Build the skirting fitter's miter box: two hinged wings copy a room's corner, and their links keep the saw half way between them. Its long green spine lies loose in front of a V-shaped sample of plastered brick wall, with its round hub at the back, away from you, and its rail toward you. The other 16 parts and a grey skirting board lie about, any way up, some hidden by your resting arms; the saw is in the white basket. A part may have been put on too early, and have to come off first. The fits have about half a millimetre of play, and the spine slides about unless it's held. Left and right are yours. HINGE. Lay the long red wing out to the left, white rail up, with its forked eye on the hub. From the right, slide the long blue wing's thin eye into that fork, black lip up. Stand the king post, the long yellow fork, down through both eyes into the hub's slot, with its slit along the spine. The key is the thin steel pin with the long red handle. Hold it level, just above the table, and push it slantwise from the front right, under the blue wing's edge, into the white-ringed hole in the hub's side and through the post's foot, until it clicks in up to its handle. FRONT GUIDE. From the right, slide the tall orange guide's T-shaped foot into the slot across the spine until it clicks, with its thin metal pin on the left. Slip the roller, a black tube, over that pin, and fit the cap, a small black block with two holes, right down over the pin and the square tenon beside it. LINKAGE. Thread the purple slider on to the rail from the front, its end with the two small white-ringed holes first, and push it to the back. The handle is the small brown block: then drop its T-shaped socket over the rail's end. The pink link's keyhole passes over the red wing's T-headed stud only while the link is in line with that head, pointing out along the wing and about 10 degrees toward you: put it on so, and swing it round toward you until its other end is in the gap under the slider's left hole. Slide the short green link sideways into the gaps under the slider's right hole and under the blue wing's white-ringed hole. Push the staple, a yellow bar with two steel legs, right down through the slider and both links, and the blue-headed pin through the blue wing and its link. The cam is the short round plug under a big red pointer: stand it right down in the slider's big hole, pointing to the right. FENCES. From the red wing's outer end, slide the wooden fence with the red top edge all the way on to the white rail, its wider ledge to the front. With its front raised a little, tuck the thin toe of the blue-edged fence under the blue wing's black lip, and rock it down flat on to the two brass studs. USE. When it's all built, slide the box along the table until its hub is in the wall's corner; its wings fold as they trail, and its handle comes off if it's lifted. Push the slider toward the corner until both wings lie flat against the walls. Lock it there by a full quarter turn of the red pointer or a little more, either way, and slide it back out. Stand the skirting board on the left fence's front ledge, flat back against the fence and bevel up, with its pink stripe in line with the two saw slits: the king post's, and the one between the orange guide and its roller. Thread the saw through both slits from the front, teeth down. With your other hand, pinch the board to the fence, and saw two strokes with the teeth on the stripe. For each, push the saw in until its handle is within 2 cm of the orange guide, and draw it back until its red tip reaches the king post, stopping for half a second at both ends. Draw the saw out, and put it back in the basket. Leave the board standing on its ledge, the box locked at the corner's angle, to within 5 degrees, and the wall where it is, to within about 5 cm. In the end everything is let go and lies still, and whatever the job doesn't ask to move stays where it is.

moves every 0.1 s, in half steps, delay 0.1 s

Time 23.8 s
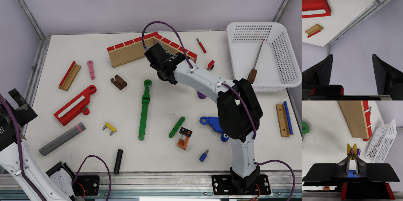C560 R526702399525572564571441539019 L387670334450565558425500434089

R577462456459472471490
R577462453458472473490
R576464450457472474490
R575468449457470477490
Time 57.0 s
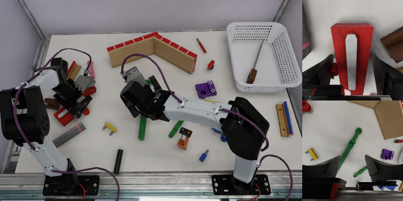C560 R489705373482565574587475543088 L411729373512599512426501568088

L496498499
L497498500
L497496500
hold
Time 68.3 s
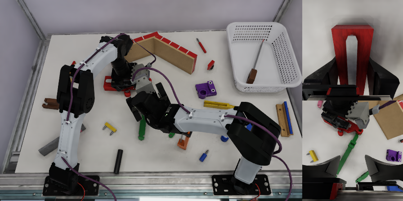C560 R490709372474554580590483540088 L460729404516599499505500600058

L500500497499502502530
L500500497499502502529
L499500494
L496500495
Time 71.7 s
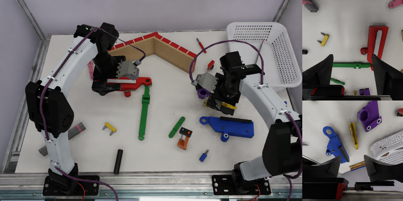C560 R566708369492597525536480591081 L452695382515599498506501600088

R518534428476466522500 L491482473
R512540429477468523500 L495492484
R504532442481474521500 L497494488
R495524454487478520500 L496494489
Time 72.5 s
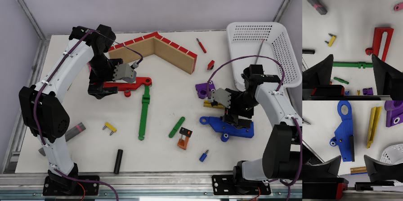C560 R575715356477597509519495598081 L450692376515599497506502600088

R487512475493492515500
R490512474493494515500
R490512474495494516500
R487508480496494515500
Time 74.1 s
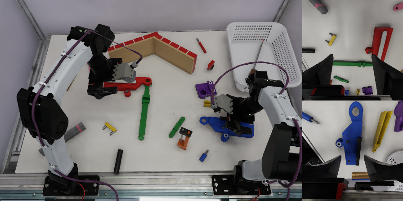C560 R573719351467594505514500599081 L450691376516599498506501600088

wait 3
R501516508503500500500
R500528513506500499500
R499534517507500501500
R501534518507500501500
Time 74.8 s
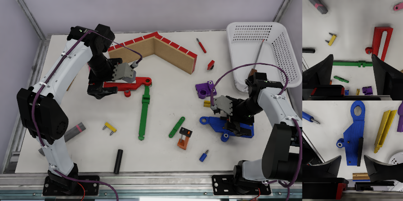C560 R573721350467594504514501599081 L450691376516599498506501600088

R500528520507500501500
R499528517
R499522514
R500520513502500501500
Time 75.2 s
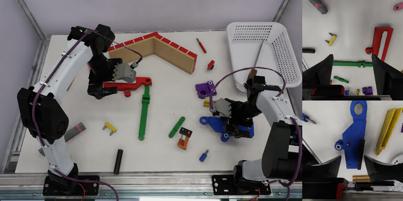C560 R573724350467594505514500599081 L450691376516599498506501600088

R500520513
R499520512
R498520509
R498518506502500501500
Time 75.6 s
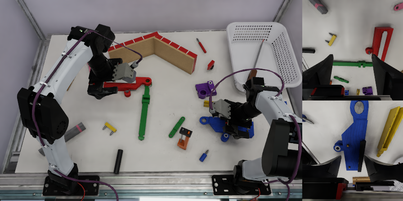C560 R573726350467594504514500599081 L450691376516599498506501600088

R499514507
R500510510
R499508512
R499508512
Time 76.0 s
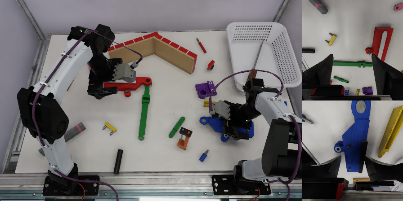C560 R573727349467594504514501599081 L450691376516599498506501600088

R499508512
R500508510
R500506510
R499504507
hold
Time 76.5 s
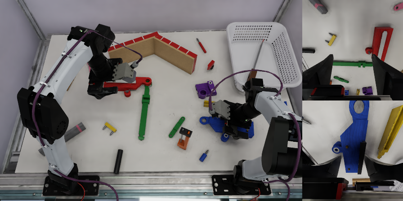C560 R573728351466594504514500599081 L450691376516599498506501600088

hold
hold
hold
R500500497497500500460
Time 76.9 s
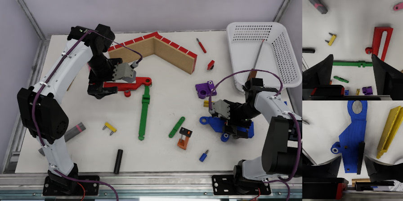C560 R573728351466594505514499599081 L450691376516599498506501600088

R500500497497500500460
R500500497497500500460
R501498498498500499460
R501498498500500500460
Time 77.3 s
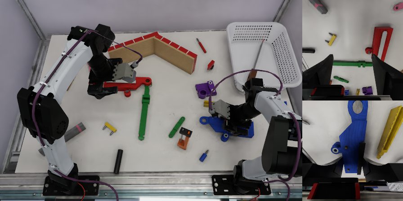C560 R573728351466594505514500599058 L450691376516599498506501600088

R501498498500500500460
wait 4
R500480497
R500464497
R498436503498500499490
R496410515
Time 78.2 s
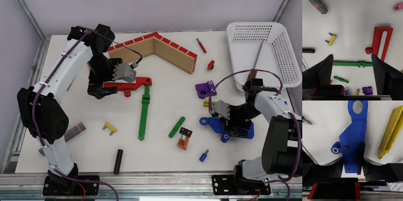C560 R573728350466594502514503599058 L450691376516599498506501600088

R482412547506508495490
R464428560505514494490
R451448563501518493490
R447468565499524492490
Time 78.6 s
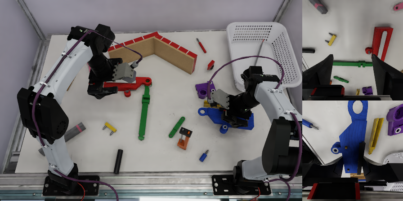C560 R569717356466594504515501599058 L450691376516599498506501600088

R447476568500528490490
R444478573505530491490
R461480566509526492490
R459480569513526493490
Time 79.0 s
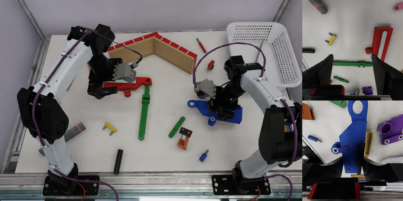C560 R560715361468595501521506598058 L450691376516599498506501600088

R451482570515526494490
R433482577515524494490
R446482570515520497490
R443484567517522498490
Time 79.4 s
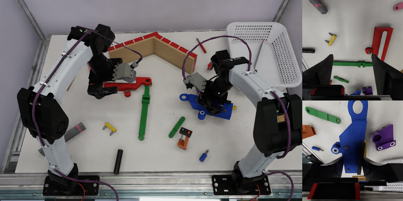C560 R551716368471596502530507595058 L450691376516599498506501600088

R440486565518524499490
R423486570518524499490
R434484563520518500490
R432488561520518503490
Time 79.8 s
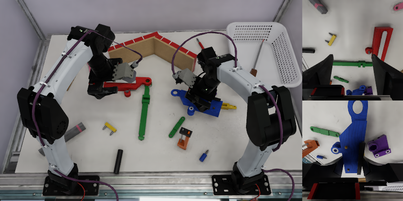C560 R541717372472596504537507593058 L450691376516599498506501600088

R431490560520522503490
R421494563520522503490
R426510559522518504490
R446520554522516504490
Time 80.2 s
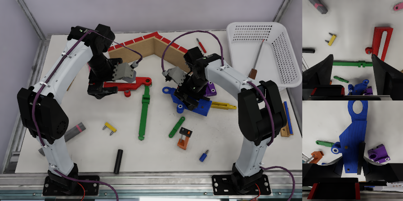C560 R532719375472596506543507590058 L450691376516599498506501600088

R466522550522514504490
R475524549519510502490
R478526541517508501490
R478522538516504499490
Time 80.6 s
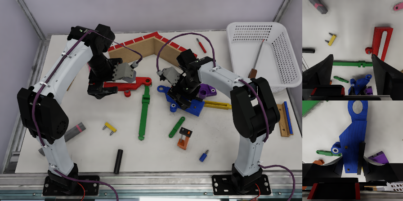C560 R527724378471595510547506588058 L450691376516599498506501600088

R481514538517504501490
R482508537517504501490
R485504536516504499490
R484502533516504499490
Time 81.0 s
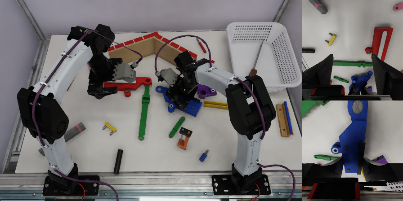C560 R525727379470595511548505588058 L450691376516599498506501600088

R482502534514502498490
R480500535514502498490
R480498535514502498490
R480498535513502500490
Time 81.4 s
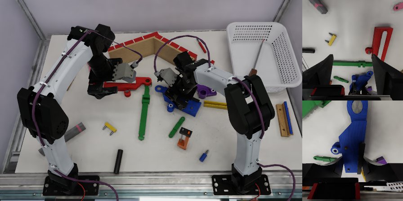C560 R524728380471595511548505588058 L450691376516599498506501600088

R483498532513502500490
R483498532513502500490
R486498532513502500490
R486498532513502500490
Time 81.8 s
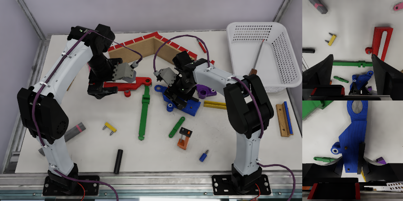C560 R524728381471595511548504588058 L450691376516599498506501600088

R487498530513502500490
R490498525512502501490
R492498524512500501490
R491498521509500502490
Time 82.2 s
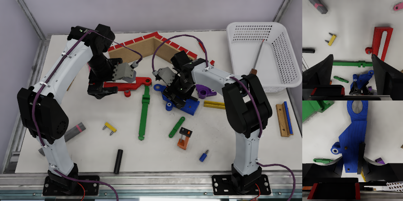C560 R523728382472595513549502587058 L450691376516599498506501600088

R493498519509500502490
R495496516508500503490
R496496512505498504490
R495496509
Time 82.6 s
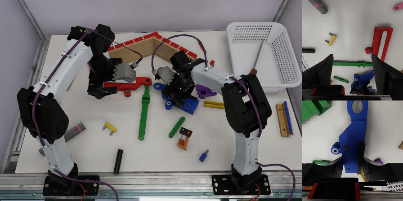C560 R523728383473595515550500587058 L450691376516599498506501600088

R495496506
R495496506
R498496506
R496498505
R498498503
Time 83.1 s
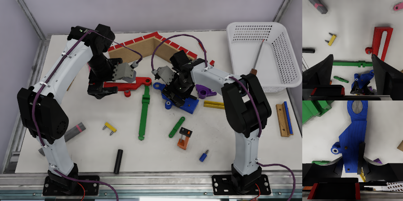C560 R522728384472595516549500587058 L450691376516599498506501600088

R496498502
R496498502
hold
hold
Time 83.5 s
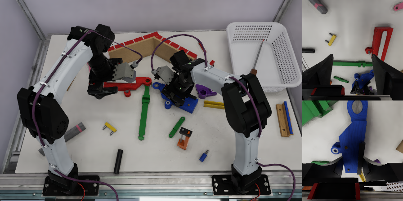C560 R522728384471594516548499588058 L450691376516599498506501600088

hold
R501500498
R501502498
R500504497
R500504497
R500504497
R501504498
R501504498
R500504497
R500504497
R501504496
R502504497
R504506495
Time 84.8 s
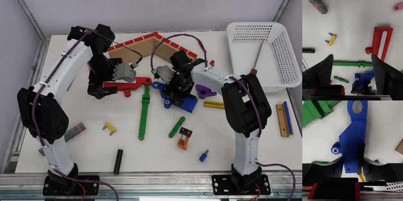C560 R521728385470594517548499588058 L450691376516599498506501600088

R503506492
R505506491
R505506491
R506504492
R506504492
R503506492
R502506494497502498490
R499506504497496498490
R499506514498490496490
R496506525498484496490
R492504534498478496490
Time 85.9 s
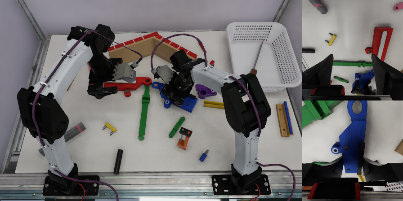C560 R521728385469594517547500588058 L450691376516599498506501600088

R492504537499476494490
R500500500500500500490
R500500500500500500490
R505502486
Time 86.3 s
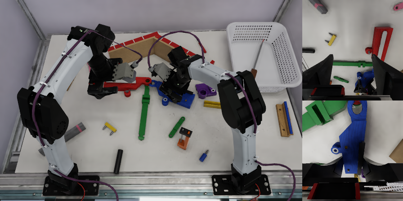C560 R518728389467593516542499591058 L450691376516599498506501600088

R507502488
R509502489497504498490
R510502487497504498490
R510502487497504498490
R509502489495504496490
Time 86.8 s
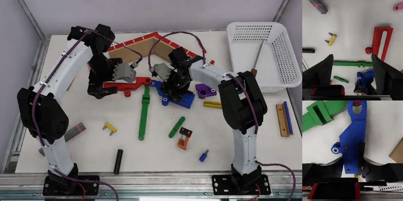C560 R518728389466593517542499591058 L450691376516599498506501600088

R509502489495504496490
R509502489495504496490
R508502493495500496490
R508502499495496496490
R506502502495492496490
R502502507496488495490
R501502511496484495490
R501502516498480496490
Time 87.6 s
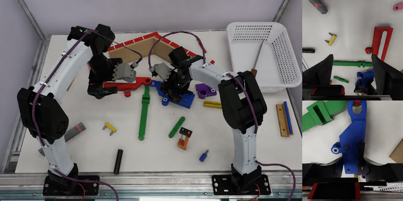C560 R518728389466593516541500591058 L450691376516599498506501600088

R502502517499480494490
R504502518499480494490
R507502518499480494490
R507502518499480494490
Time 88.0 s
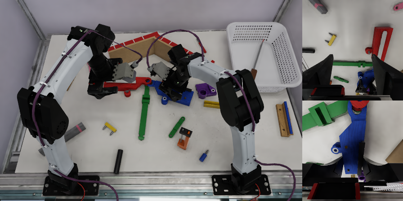C560 R517728391464593513534500594058 L450691376516599498506501600088

R508504519498480493490
R508504519499480492490
R508504519499480492490
R511504516499480492490
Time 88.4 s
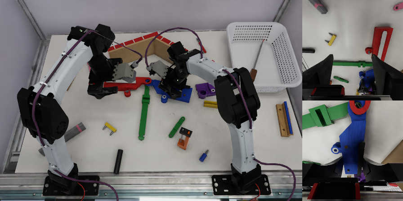C560 R516728394463592510527500596058 L450691376516599498506501600088

R513504513499484492490
R514504508499488492490
R515504504499492492490
R516504505499494492490
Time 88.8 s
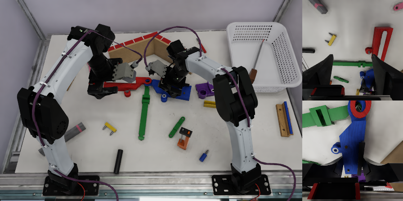C560 R515728395463592508522500598058 L450691376516599498506501600088

R518504503499494492490
R516504502499496492490
R516504502499496492490
R517504501499498492490
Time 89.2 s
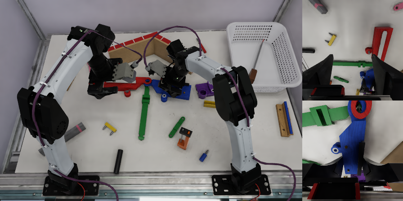C560 R515728396462592508520500598058 L450691376516599498506501600088

R517504501499500492490
R516504499499502494490
R514504498499502494490
R514504498499502494490
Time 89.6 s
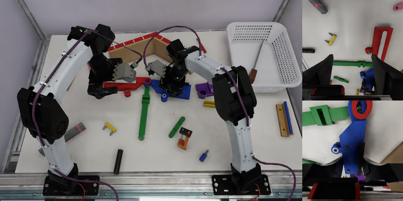C560 R515728396462592507518500598058 L450691376516599498506501600088

R514504498499502494490
R514504498499502494490
R514504498499502494490
R514504498499502494490
R514504498499502494490
R512504497
R512504497
R512504497
R514504501
R515506507499498494490
R514506511499496494490
R513506515501494496490
R509506512500494497490
R504508505
R502506504
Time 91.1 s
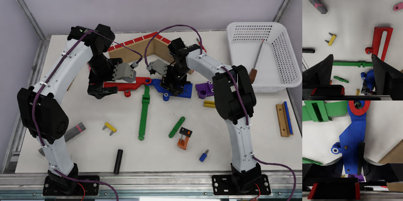C560 R517728397464593506516500599058 L450691376516599498506501600088

R500506503
R500506503
R500508503
R500506503
R502506501
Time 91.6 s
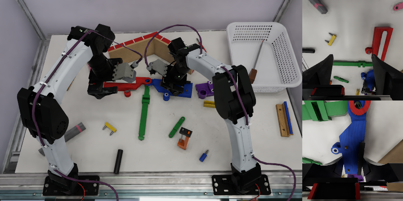C560 R517728398464593506515500599058 L450691376516599498506501600088

R502506501
R502506501
R502506501
R502508501
R502506501
R498508506498498499490
R496508512498496499490
R494508511
R494508508
R494508505
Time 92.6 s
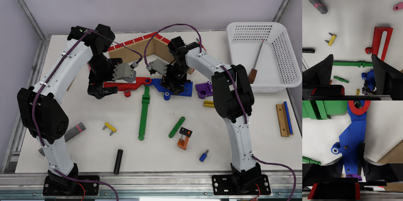C560 R518728398465594504512500599058 L450691376516599498506501600088

R493508502
R493508502
R493508502
R493508502
R493508502
R493508502
R493508502
R493508502
R493508502
R493508502
R493506502
R494506501500502500490
R494506501498504499490
R496504499
R494504498498504496490
R495504496496506495490
